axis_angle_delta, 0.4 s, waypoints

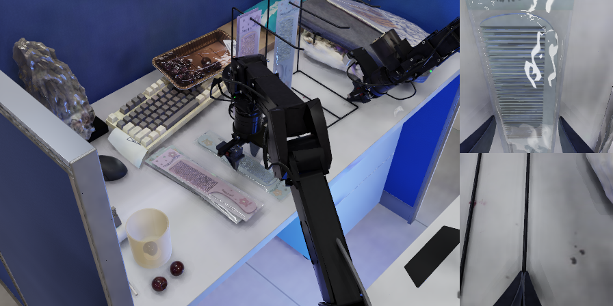R 420 -257 12, 61 10 -78, -5 -98 -17, 4. L 449 95 16, 3 2 -100, -6 100 2, 60. Camera -135 694 843, 52 -49 -70, -69 -73 0

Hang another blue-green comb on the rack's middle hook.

right position: 0.0 0.0 0.0; rotation: -0.63 0.32 -0.71 0.1; gripper: 0.0
left position: -1.8 -1.1 6.1; rotation: -0.68 0.03 0.73 24.9; gripper: 4.7
